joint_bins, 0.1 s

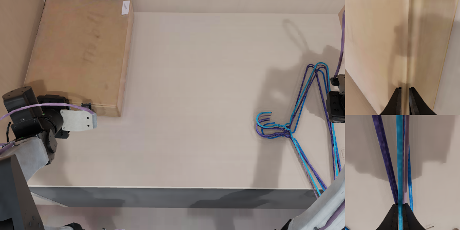R joints -31 125 87 -52 0 -25, 341 -413 39, -1 0 -100, -10 -99 0, 4. L joints 20 90 30 14 17 106, 353 290 85, 73 -3 -68, -68 3 -73, 7. Camera 18 15 836, 38 0 -93, 1 -100 0

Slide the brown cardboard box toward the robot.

128 128 128 128 128 128 70 130 121 121 128 129 129 0
